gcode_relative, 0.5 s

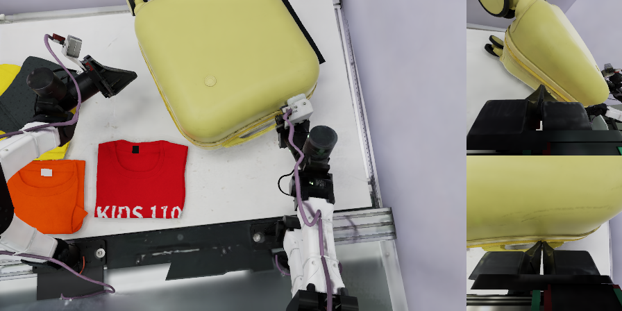R 307 -302 128, 90 26 -36, 28 -96 1, 0. L 455 74 155, 57 -81 -10, -57 -49 66, 0. Camera 66 -159 885, 20 -2 -98, -10 -100 0

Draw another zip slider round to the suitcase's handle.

T1 G91 G1 X-3.7 Y11.5 Z-0.1 A-0.4 B0.2 C0.3 S0.0
T2 G91 G1 X57.8 Y22.2 Z6.8 A-9.5 B8.9 C1.1 S0.0
